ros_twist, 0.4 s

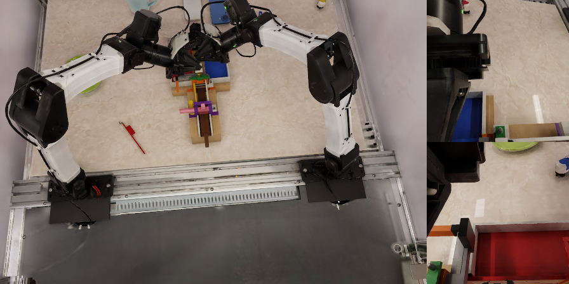R 369 -2 123, -11 86 -49, 99 3 -16, 12. L 316 4 156, -5 -86 -50, -99 -4 16, 8. Camera -143 -11 912, 28 -2 -96, -8 -100 0

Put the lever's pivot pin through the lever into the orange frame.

right_twist: {linear: {x: 0.000, y: 0.000, z: 0.000}, angular: {x: 0.00, y: 0.00, z: 0.00}}
right_gripper: {position: 0.000}
left_twist: {linear: {x: -0.002, y: -0.002, z: -0.010}, angular: {x: 0.00, y: 0.00, z: 0.00}}
left_gripper: {position: 0.000}
